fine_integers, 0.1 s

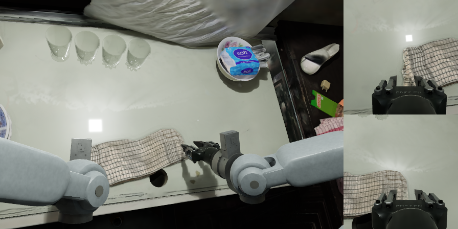R 335 -159 50, 47 9 -88, 18 -98 0, 42. L 270 176 46, 24 -3 -97, -9 -100 1, 41. Camera 148 198 868, 31 -34 -89, -11 -94 32
33463,-15908,5037,-29843,-2746,-7582,4207,26963,17642,4628,30975,-1407,3814,4150

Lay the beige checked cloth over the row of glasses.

33810,-15830,3506,-29696,-2734,-7987,4090,27677,17438,3437,31023,-1387,3975,4060
